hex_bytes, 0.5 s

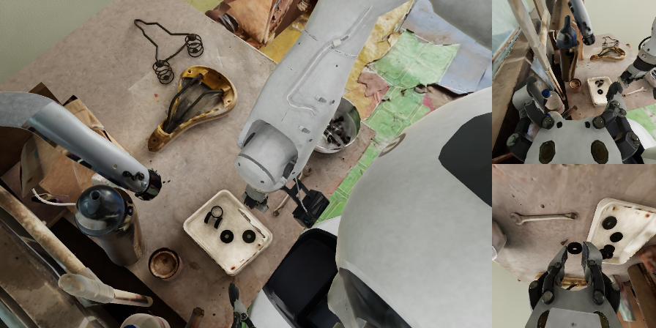R 34 862 244, 0 100 0, -61 0 -79, 27. L -80 671 10, -61 20 77, 79 5 61, 120. Camera 929, 0 94 34, 100 0 0

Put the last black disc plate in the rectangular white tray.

86AAB27FC800803900FFF800800800800800800000
